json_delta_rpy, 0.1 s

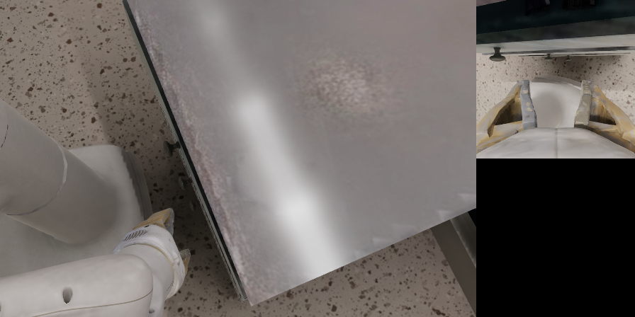R 255 -175 -95, 21 42 -88, 19 -91 -38, 56. Camera 329 -299 625, 6 30 -95, 98 -19 0

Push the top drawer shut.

{"arm": {"position": {"x": 0.1, "y": 0.0, "z": -0.9}, "rotation": {"roll": 0.2, "pitch": -0.1, "yaw": 0.0}, "grip": 0.37}}
